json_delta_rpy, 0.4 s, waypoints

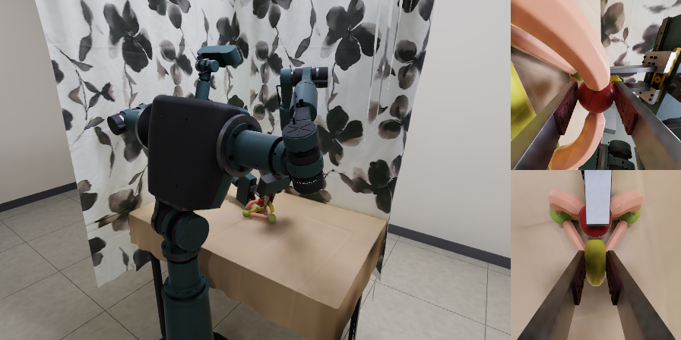R 358 -10 85, 6 36 -93, 98 -18 0, 16. L 368 39 69, -16 -96 -21, -3 -21 98, 33. Camera -573 -728 656, 72 61 -34, 65 -76 0

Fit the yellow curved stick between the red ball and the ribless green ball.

{"right": {"position": {"x": -0.4, "y": 1.4, "z": -3.8}, "grip": 0.03}, "left": {"position": {"x": -0.1, "y": -0.1, "z": 0.0}, "rotation": {"roll": 0.0, "pitch": 0.0, "yaw": 0.1}, "grip": 0.24}}
